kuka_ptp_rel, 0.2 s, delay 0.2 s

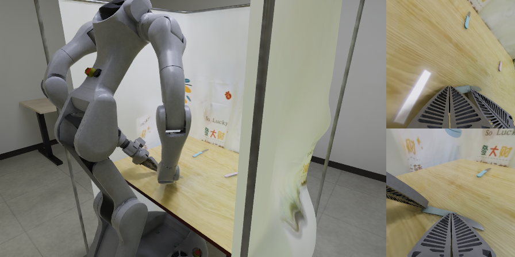R joints -82 -33 -46 -75 5 27 -9, 179 -17 18, 63 57 -53, 67 -74 0, 0. L joints 107 6 7 -104 -39 16 -7, 162 66 23, 56 -39 -73, 23 -77 59, 0. Camera -609 -835 702, 72 60 -34, 64 -77 0

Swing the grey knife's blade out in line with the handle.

R: PTP_REL {A1 1.02, A2 0.68, A3 -0.01, A4 -0.61, A5 0.23, A6 -1.74, A7 0.47}
